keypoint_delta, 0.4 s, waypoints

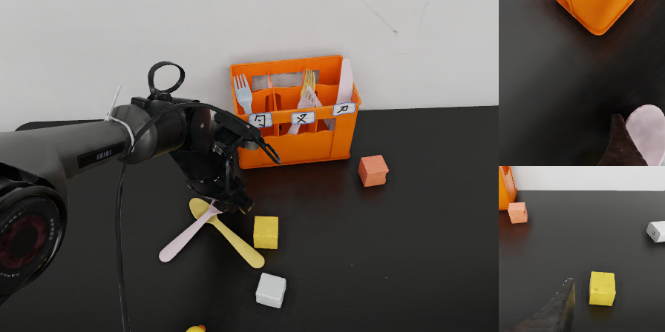R 353 432 157, 10 38 92, 100 -5 -9, 100. L -60 541 402, 18 96 20, 73 1 -69, 32. Camera 558, -3 75 66, 100 4 0

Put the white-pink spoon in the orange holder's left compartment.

R500500500 L498456482507495520512495512
